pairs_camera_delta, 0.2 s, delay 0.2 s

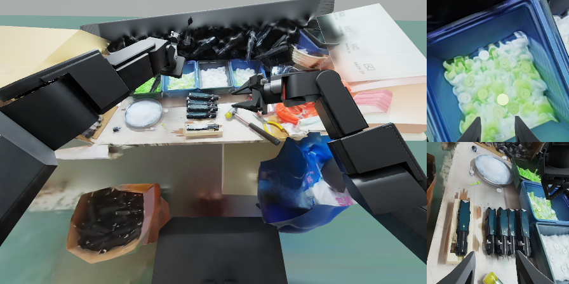R 68 -132 504, -87 2 49, 2 -100 8, 36. L -147 -273 656, 9 1 100, 97 25 -9, 28. Base. Camera 528, 0 -50 -87

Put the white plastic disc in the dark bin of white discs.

R: position x=+0 y=+0 z=+0 rotation rx=-0.1 ry=+0.0 rz=+0.0 grip=+1 | L: position x=-10 y=+36 z=-11 rotation rx=-5.2 ry=+4.6 rz=+15.6 grip=+4 | base forward=+0 left=+0 turn_left=+0.0
